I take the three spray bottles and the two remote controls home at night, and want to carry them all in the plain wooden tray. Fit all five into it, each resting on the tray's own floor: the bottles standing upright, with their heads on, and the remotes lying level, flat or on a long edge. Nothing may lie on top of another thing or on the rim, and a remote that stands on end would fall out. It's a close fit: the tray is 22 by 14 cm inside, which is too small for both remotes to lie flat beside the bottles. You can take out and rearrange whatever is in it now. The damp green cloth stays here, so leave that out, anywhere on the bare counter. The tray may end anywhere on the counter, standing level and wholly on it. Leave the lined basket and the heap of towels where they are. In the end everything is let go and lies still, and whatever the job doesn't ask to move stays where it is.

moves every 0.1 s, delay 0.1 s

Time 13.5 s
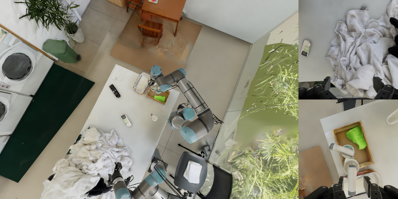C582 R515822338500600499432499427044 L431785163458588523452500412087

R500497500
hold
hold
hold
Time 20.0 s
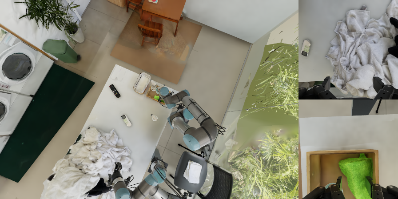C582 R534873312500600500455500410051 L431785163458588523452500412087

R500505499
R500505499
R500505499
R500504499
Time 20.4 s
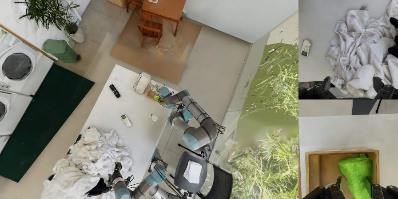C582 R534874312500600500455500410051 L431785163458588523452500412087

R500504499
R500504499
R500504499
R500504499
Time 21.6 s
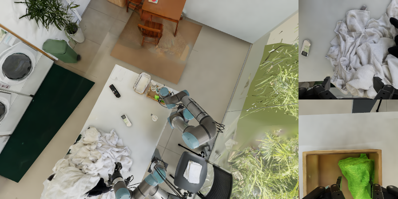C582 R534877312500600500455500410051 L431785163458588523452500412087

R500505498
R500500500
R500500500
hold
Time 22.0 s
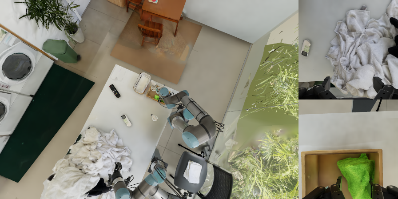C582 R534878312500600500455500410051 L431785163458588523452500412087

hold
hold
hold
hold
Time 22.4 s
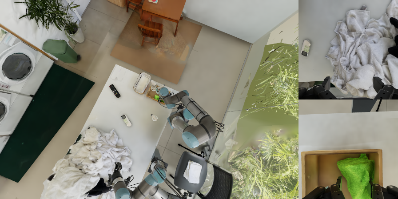C582 R534878312500600500455500410051 L431785163458588523452500412087

hold
hold
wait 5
R500504500500500500495
R500508499500500500495
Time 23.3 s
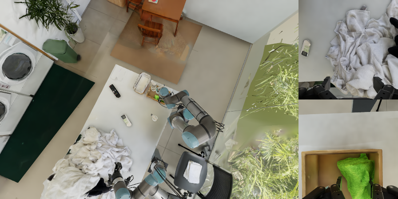C582 R534878312500600500455500410051 L431785163458588523452500412087

R500509499500500500460
R500508498500500500460
R501506498499500500460
R501504498499500500460
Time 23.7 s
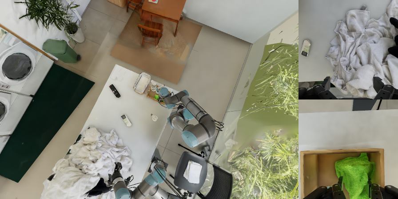C582 R534879312499600500455500411040 L431785163458588523452500412087

R501500497499499499467
R501500497499499499471
R501480498500499499472
R501461498500500499472
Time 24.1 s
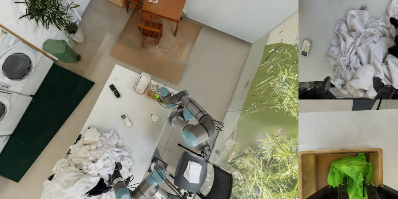C582 R534879312500600500455500410028 L431785163458588523452500412087

R500443499
R500430500
R500424500
R500421499
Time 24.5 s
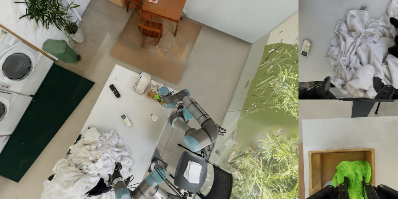C582 R534868312500600500455500411026 L431785163458588523452500412087

R500439499
R500457499
R500475499
R500487499
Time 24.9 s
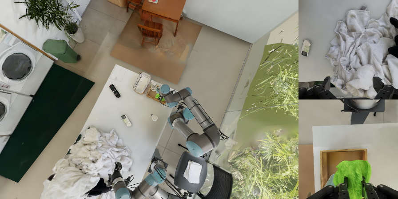C582 R534853312500600500455500411026 L431785163458588523452500412087

R500493499
R500497499
hold
hold
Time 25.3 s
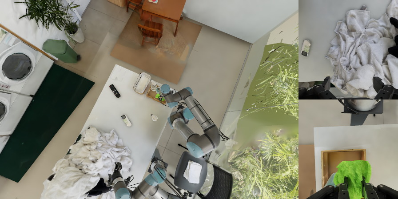C582 R534850312500600500455500411026 L431785163458588523452500412087

hold
hold
hold
hold
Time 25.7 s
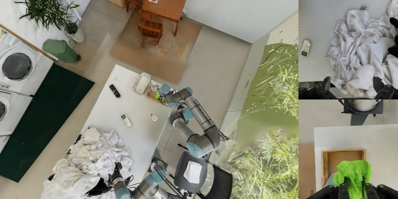C582 R534850311500600500455500411026 L431785163458588523452500412087

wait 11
R497500500
R488500496500501501490
R475502491500503501490
R460503484500506501490
R446506475500508500490
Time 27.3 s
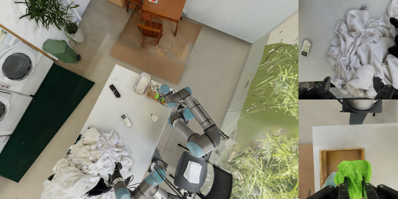C582 R532851311500600500454500411026 L431785163458588523452500412087

R434509465500510500490
R427513454500511500490
R425516445500511500490
R427518439500511500490
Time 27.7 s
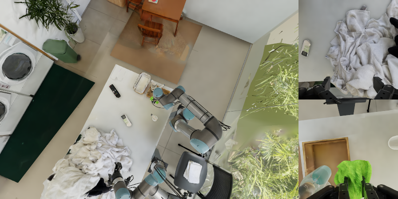C582 R517853303500600499448500415026 L431785163458588523452500412087

R434518437500510500490
R445517442500509500490
R459513453500506500490
R473509468500504500490
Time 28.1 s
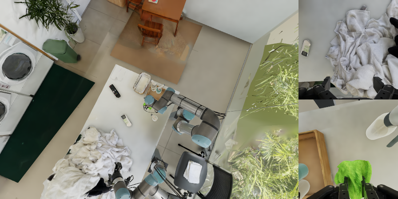C582 R501857289500600499441500420025 L431785163458588523452500412087

R484505480
R491502490
R495501495
R497500498
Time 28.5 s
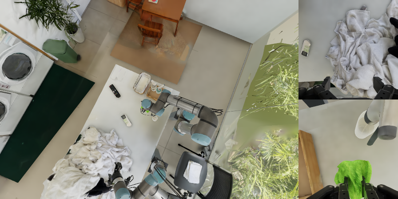C582 R496859284501600499439500421025 L431785163458588523452500412087

R498499499
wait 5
R499505502
R497511505
R495516507
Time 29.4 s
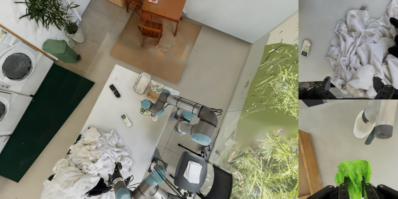C582 R496859283500600499438500421025 L431785163458588523452500412087

R494520508
R493522509
R493523509
R493523509
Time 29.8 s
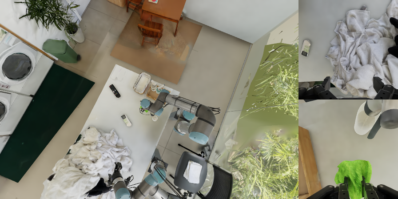C582 R494863285500600499439500421025 L431785163458588523452500412087

R495519507
R496520506
R497521505
R497523505
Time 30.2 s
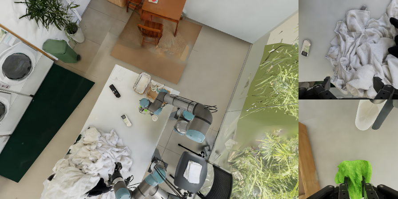C582 R492868287500600499439500421025 L431785163458588523452500412087

R497524505
R497525505
R498526505
R498526504
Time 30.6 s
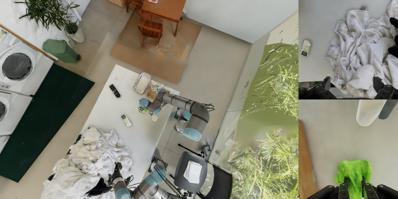C582 R491873288500600500439500421025 L431785163458588523452500412087

R499521503
R501516501
R503512499
R500500500500500500490
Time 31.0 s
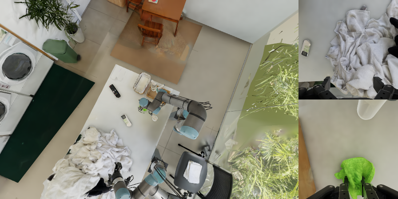C582 R489876290498600500439499421024 L431785163458588523452500412087

R500500500500500500478
R498496501500500500478
R498497502500500500478
R498497502
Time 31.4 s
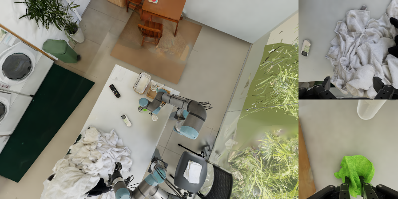C582 R489876290499600500439499421023 L431785163458588523452500412087

R499498501
hold
hold
hold
